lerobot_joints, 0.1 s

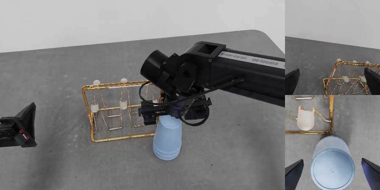R joints 43 95 83 -64 12 42, 287 -95 144, 27 -1 -96, -3 -100 1, 81. L joints -6 27 38 -20 12 -16, 248 234 296, 93 -31 -19, -25 -92 30, 90. Camera -42 35 623, 66 -11 -74, -16 -99 0
{"right_j1.pos": 42.5, "right_j2.pos": 94.9, "right_j3.pos": 82.6, "right_j4.pos": -63.9, "right_j5.pos": 11.8, "right_j6.pos": 42.1, "right_grip.pos": 89, "left_j1.pos": -6.3, "left_j2.pos": 26.9, "left_j3.pos": 37.7, "left_j4.pos": -19.6, "left_j5.pos": 11.9, "left_j6.pos": -16.1, "left_grip.pos": 100}

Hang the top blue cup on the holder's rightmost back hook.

{"right_j1.pos": 42.5, "right_j2.pos": 95.0, "right_j3.pos": 81.8, "right_j4.pos": -62.7, "right_j5.pos": 11.7, "right_j6.pos": 41.7, "right_grip.pos": 50, "left_j1.pos": -6.3, "left_j2.pos": 26.9, "left_j3.pos": 37.7, "left_j4.pos": -19.6, "left_j5.pos": 11.9, "left_j6.pos": -16.1, "left_grip.pos": 100}
